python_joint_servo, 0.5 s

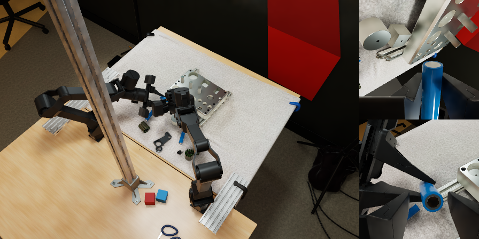R joints 48 84 51 2 -15 6, 252 64 161, 36 79 -50, 83 -51 -22, 37. L joints -27 56 26 0 16 -129, 260 97 138, 62 -63 -48, 75 29 59, 15. Camera -339 -418 1217, 44 30 -85, 57 -82 0
right.servo_j([0.836, 1.458, 0.882, 0.035, -0.269, 0.100])
right.gripper.move(0.037)
left.servo_j([-0.479, 0.975, 0.457, 0.002, 0.279, -2.250])
left.gripper.move(0.015)

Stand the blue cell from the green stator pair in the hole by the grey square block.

right.servo_j([0.838, 1.470, 0.884, 0.047, -0.269, 0.102])
right.gripper.move(0.000)
left.servo_j([-0.479, 0.975, 0.457, 0.001, 0.280, -2.250])
left.gripper.move(0.034)
